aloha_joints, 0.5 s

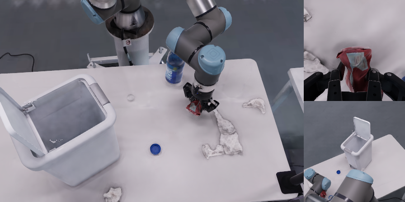R joints 156 -112 -108 -51 90 81, 346 458 60, 0 0 -100, -26 -97 0, 41. Camera 854 501 978, -44 -20 -88, -41 91 0
[2.728, -1.952, -1.880, -0.886, 1.577, 1.417, 0.46]

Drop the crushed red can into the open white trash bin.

[2.562, -1.964, -1.534, -1.196, 1.570, 1.239, 0.00]
